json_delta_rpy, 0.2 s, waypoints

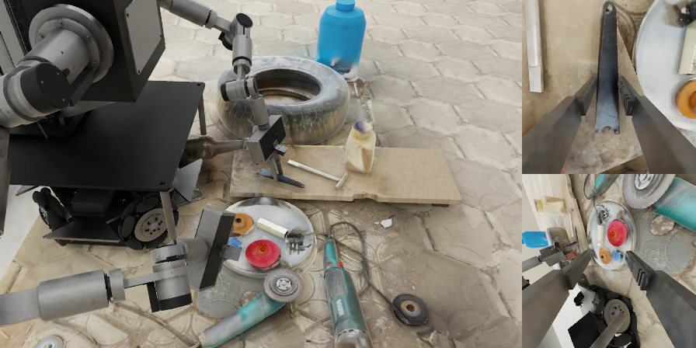R 310 -290 201, 25 67 -70, -24 -66 -71, 46. L 404 115 83, 27 -11 -96, -40 -92 0, 28. Camera 418 -939 970, -5 76 -64, 100 7 0

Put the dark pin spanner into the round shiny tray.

{"right": {"position": {"x": -0.1, "y": -0.1, "z": -0.2}}, "left": {"position": {"x": 1.1, "y": -19.0, "z": 27.1}, "rotation": {"roll": -0.4, "pitch": -0.1, "yaw": -0.3}, "grip": 0.00}}
